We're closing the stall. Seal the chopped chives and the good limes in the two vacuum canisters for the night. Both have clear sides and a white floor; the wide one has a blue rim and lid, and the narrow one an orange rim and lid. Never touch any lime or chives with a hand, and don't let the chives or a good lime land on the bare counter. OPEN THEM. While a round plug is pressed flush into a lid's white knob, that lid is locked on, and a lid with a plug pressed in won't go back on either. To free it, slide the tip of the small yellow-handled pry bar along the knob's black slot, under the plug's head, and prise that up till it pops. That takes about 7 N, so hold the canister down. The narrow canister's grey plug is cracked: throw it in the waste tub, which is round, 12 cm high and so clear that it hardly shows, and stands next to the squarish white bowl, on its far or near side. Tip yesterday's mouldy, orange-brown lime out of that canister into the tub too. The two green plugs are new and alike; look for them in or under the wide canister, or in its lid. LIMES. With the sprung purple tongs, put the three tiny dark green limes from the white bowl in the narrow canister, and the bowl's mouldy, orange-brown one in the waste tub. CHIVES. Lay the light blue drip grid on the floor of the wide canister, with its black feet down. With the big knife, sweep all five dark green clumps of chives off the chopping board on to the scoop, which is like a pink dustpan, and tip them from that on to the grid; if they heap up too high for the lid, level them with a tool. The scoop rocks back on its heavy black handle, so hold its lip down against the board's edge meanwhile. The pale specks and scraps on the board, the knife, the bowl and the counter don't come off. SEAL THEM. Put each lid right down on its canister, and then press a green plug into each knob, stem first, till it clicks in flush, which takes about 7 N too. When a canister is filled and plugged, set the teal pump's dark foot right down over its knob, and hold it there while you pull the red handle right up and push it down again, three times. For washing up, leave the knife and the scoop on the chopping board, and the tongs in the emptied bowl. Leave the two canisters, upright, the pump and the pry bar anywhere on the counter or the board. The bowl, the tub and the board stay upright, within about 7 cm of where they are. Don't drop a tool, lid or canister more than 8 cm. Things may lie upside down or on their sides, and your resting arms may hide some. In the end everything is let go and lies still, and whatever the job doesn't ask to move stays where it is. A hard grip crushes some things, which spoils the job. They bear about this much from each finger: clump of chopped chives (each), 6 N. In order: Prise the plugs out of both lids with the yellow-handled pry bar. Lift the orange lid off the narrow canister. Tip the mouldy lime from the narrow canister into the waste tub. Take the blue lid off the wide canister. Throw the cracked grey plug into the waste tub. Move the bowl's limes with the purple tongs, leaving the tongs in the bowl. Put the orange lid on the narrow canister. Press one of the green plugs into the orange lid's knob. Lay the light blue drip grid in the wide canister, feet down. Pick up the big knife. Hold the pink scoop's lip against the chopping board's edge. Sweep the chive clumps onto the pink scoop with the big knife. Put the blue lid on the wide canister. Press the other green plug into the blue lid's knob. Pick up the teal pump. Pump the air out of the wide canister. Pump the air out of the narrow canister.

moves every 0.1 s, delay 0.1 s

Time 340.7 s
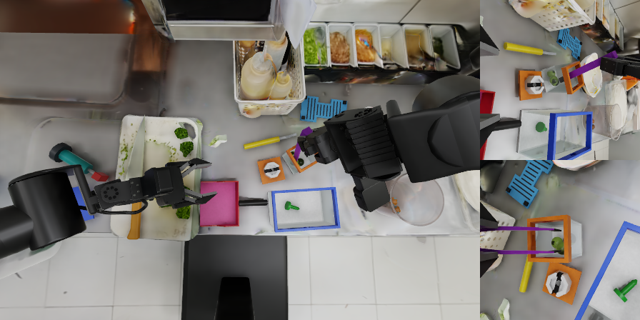C582 R544633278487596526412501453025e613556226 L489645257582554517520500402062e378573210

R500489503 L513506504
R500491502 L510505503
R500491502 L510506502500500501500
R499490502 L511508503500500502500
